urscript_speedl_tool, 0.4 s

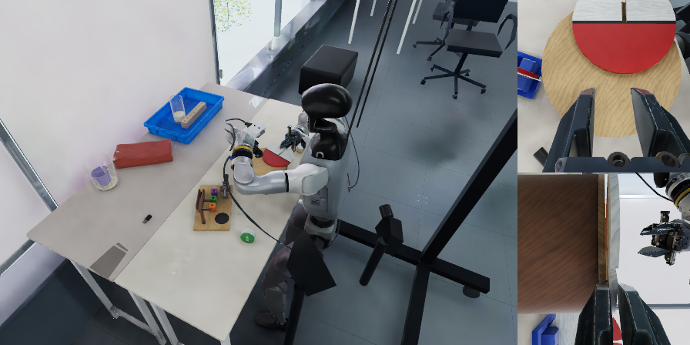R 100 860 1011, -62 1 -79, -2 -100 1, 5. L 7 798 909, 43 79 43, 73 -3 -68, 25. Camera 966, 1 70 71, 100 -1 0

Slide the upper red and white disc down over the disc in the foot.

speedl(in_tool([-0.005, -0.006, 0.000, -0.02, 0.17, 0.00]), a=5) # right
rq_move(255) # right
speedl(in_tool([0.000, 0.000, 0.000, 0.00, 0.00, 0.00]), a=5) # left
rq_move(176) # left
